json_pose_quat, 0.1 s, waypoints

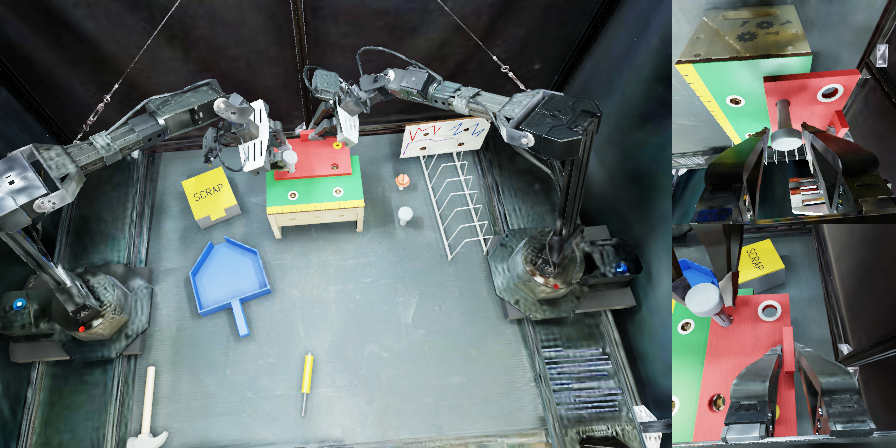R 319 -6 164, -1 79 -62, 100 -1 -3, 10. L 243 48 186, 3 -42 -91, 100 0 3, 32. Camera -287 -20 983, 42 -2 -91, -9 -100 -2
{"right": {"position": [0.319, -0.006, 0.164], "rotation": [0.316, -0.643, -0.628, -0.303], "gripper": 0.010}, "left": {"position": [0.243, 0.048, 0.186], "rotation": [0.162, 0.693, 0.688, -0.141], "gripper": 0.032}}

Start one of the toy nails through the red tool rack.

{"right": {"rotation": [0.311, -0.643, -0.631, -0.304], "gripper": 0.000}, "left": {"position": [0.243, 0.050, 0.188], "rotation": [0.160, 0.692, 0.689, -0.141], "gripper": 0.000}}
